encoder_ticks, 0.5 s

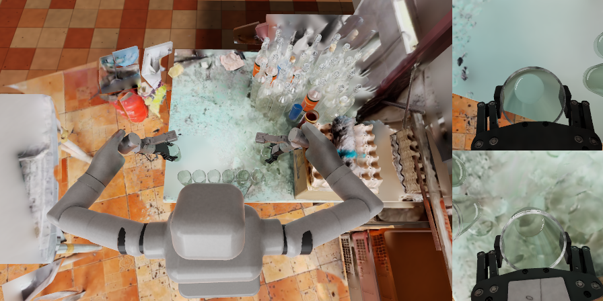R joints 57 66 -74 -99 20 36 58, 396 -245 133, 8 33 -94, 97 -22 0, 63. L joints -39 66 57 -100 -28 30 -50, 405 218 134, 20 -52 -83, -94 -34 -1, 63. Camera -19 -21 1282, 35 -1 -94, 0 -100 2
2697,2795,1209,927,2279,2454,2703,63,1599,2796,2699,916,1726,2395,1483,63

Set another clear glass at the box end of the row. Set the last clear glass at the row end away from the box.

2602,2987,1186,740,2312,2379,2604,52,1725,2992,2730,757,1711,2232,1536,52
